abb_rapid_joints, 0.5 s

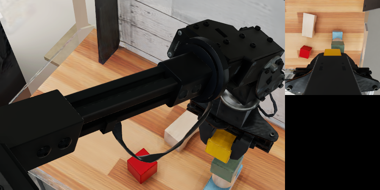R joints -19 7 17 2 68 -20, 286 -105 127, 0 1 -100, -3 -100 -1, 28. Camera 16 -159 609, 47 28 -83, 52 -86 0
MoveAbsJ [-19.4,7.0,17.0,1.8,67.8,-19.9], vmax, fine, tool0;
g_MoveTo 28.5;

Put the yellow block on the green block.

MoveAbsJ [-20.5,8.5,17.1,1.1,66.0,-20.1], vmax, fine, tool0;
g_MoveTo 0.0;
